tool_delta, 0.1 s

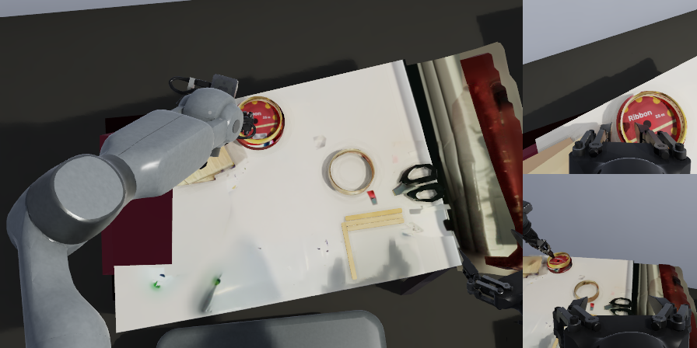R 349 1100 221, -28 56 78, 94 -1 35, 89. L -51 1330 520, 10 91 41, 97 0 -25, 35. Camera 1376, 0 96 29, 100 0 0

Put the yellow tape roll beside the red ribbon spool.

L499499505500500500499
